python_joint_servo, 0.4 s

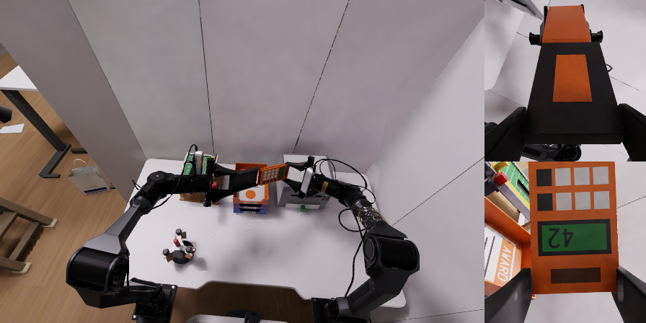R joints -2 101 -62 -85 -61 -9, 416 -128 278, 47 87 -17, 45 -7 89, 60. L joints -7 81 -58 -86 65 -7, 299 68 354, 25 -95 -20, 45 -7 89, 67. Camera -99 12 972, 62 4 -79, 8 -100 2
right.servo_j([-0.039, 1.761, -1.085, -1.477, -1.067, -0.156])
right.gripper.move(0.060)
left.servo_j([-0.122, 1.422, -1.008, -1.499, 1.142, -0.124])
left.gripper.move(0.067)

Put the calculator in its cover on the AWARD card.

right.servo_j([-0.051, 1.783, -1.093, -1.495, -1.093, -0.152])
right.gripper.move(0.019)
left.servo_j([-0.098, 1.408, -1.031, -1.406, 1.177, -0.095])
left.gripper.move(0.026)
